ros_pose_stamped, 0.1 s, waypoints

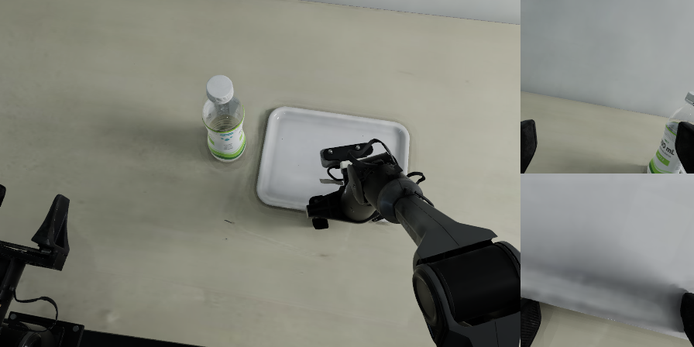R 307 -167 15, 6 0 -100, 30 -95 2, 100. L 186 289 241, 100 -9 2, -9 -97 24, 100. Camera 5 -55 953, 35 6 -93, 16 -99 0
right_pose: {position: {x: 0.3073, y: -0.1670, z: 0.0148}, orientation: {x: 0.988, y: 0.154, z: 0.029, w: 0.006}}
right_gripper: {position: 0.0998}
left_pose: {position: {x: 0.1864, y: 0.2886, z: 0.2412}, orientation: {x: 0.698, y: 0.051, z: 0.704, w: 0.117}}
left_gripper: {position: 0.0998}

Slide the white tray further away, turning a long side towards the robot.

right_pose: {position: {x: 0.3054, y: -0.1648, z: 0.0146}, orientation: {x: 0.988, y: 0.150, z: 0.028, w: 0.001}}
